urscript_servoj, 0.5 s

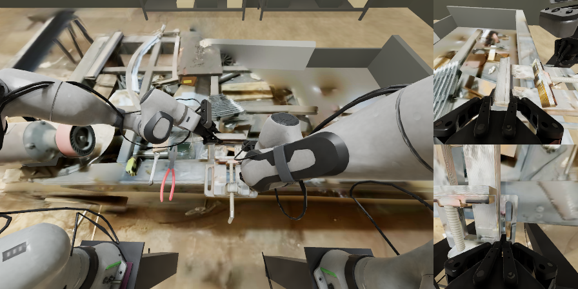R joints 48 8 -7 -152 27 153 14, 283 -125 36, -18 9 -98, 3 -99 -10, 1. L joints 35 62 -59 -126 33 171 52, 494 7 62, 1 -70 -71, -100 -4 3, 37. Camera 66 2 715, 51 2 -86, 2 -100 -1
servoj([0.8429, 0.1446, -0.1154, -2.6480, 0.4783, 2.6663, 0.2381]) # right
rq_move(253) # right
servoj([0.6196, 1.0771, -1.0246, -2.2036, 0.5717, 2.9867, 0.9059]) # left
rq_move(148) # left

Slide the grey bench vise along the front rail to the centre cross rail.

servoj([0.8883, 0.2422, -0.0572, -2.5010, 0.5183, 2.6442, 0.3148]) # right
servoj([0.7820, 1.0316, -1.0464, -2.3060, 0.5968, 2.9556, 0.9592]) # left
rq_move(254) # left
